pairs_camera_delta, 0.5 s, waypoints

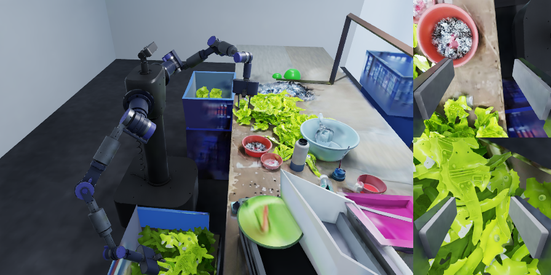R -230 701 1491, 59 50 63, 39 50 -77, 50. L 238 -203 1760, -4 91 42, -97 -14 21, 56. Camera 1135, 0 -83 -56

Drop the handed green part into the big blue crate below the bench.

done
